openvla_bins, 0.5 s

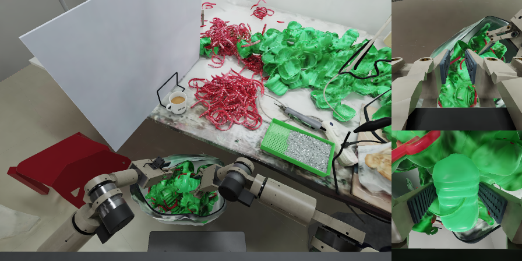R -8 232 793, -49 40 78, -22 80 -56, 57. L -99 138 717, 41 4 91, 75 55 -36, 22. Base. Head 0 58. Camera 672, -1 -54 -84

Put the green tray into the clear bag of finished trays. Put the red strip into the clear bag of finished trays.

128 128 128 128 128 128 253 128 128 128 128 128 128 73 128 128 128 128 128
